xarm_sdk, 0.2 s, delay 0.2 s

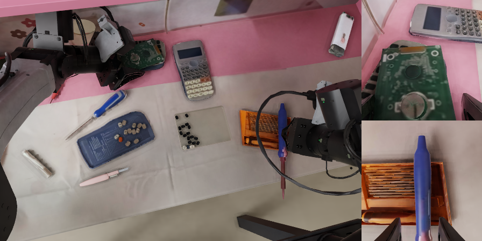R 256 -276 72, 33 -5 -94, -34 -94 -7, 34. L 513 32 28, 16 -84 -51, -98 -19 1, 76. Camera 203 42 582, 24 -16 -96, -21 -97 10
right.set_servo_cartesian([255.9, -275.8, 71.9, -176.0, -18.9, -21.3])
right.set_gripper_position(298)
left.set_servo_cartesian([513.0, 32.0, 27.6, 178.6, -59.2, -77.6])
left.set_gripper_position(659)

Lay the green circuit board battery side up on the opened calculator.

right.set_servo_cartesian([234.0, -277.7, 127.1, -172.2, -24.4, -22.7])
right.set_gripper_position(305)
left.set_servo_cartesian([491.2, 42.0, 74.9, 187.9, -60.7, -85.3])
left.set_gripper_position(655)
